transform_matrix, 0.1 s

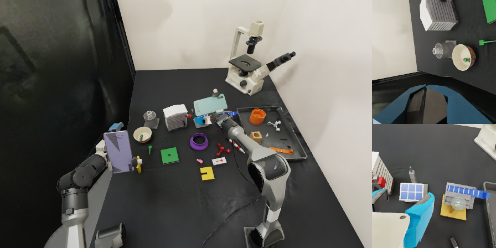R 573 -103 116, 72 18 -67, 23 -97 -2, 89. L 330 258 268, 87 -16 -47, -47 8 -88, 48. Camera -112 -6 858, 66 1 -75, 1 -100 -1
right matrix: 0.660 0.225 0.717 0.573 0.140 -0.974 0.177 -0.103 0.739 -0.017 -0.674 0.116; gripper: 0.089
left matrix: -0.178 -0.466 0.867 0.330 -0.984 0.077 -0.161 0.258 0.008 -0.882 -0.472 0.268; gripper: 0.048

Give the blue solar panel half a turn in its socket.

right matrix: 0.663 0.226 0.714 0.583 0.146 -0.974 0.173 -0.102 0.734 -0.010 -0.679 0.104; gripper: 0.090
left matrix: -0.179 -0.466 0.867 0.331 -0.984 0.076 -0.162 0.258 0.010 -0.882 -0.472 0.268; gripper: 0.049
